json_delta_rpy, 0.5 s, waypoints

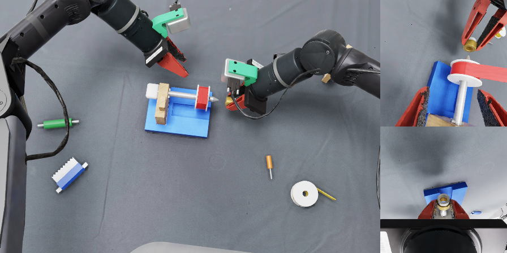R 463 -27 68, -19 60 -78, -97 3 26, 24. L 515 90 115, -29 -69 -66, -81 -19 55, 46. Camera 206 41 921, 22 2 -97, 9 -100 0

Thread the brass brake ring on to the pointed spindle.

{"right": {"position": {"x": 1.4, "y": 3.1, "z": 0.5}, "rotation": {"roll": 0.1, "pitch": 0.1, "yaw": -0.3}, "grip": 0.00}, "left": {"position": {"x": -0.1, "y": -0.1, "z": 0.0}, "rotation": {"roll": 0.0, "pitch": 0.0, "yaw": -0.1}}}
